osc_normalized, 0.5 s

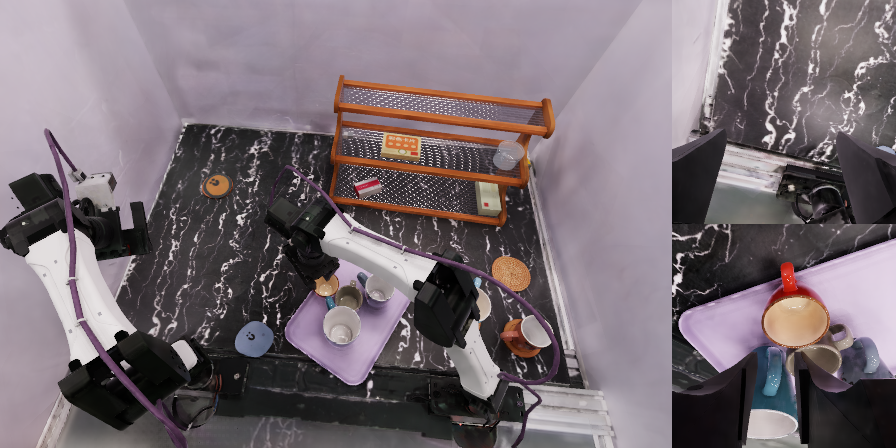R 215 65 109, 11 10 -99, 65 -76 0, 26. L 199 454 222, 49 13 -86, 27 -96 1, 89. Camera -93 7 893, 50 3 -86, 9 -100 1

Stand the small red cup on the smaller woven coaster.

[-0.001, -0.001, -0.003, -0.006, 0.003, -0.004, 0.41, 0.000, 0.000, 0.000, 0.000, 0.000, 0.000, -1.00]
